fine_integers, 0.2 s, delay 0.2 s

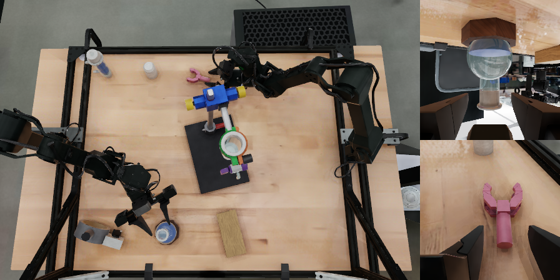R 255 2 25, 23 83 -50, 97 -26 1, 37. L -224 146 92, -82 -46 -34, 49 -87 0, 51. Camera -160 -3 949, 21 1 -98, 0 -100 -1
25501,222,2460,-18246,-14020,-10546,3676,-22360,14551,9222,22874,5932,-16009,5081

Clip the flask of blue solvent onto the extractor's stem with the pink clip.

25732,907,1752,-18244,-13988,-10546,3708,-23086,14132,8550,22873,5947,-16006,5140
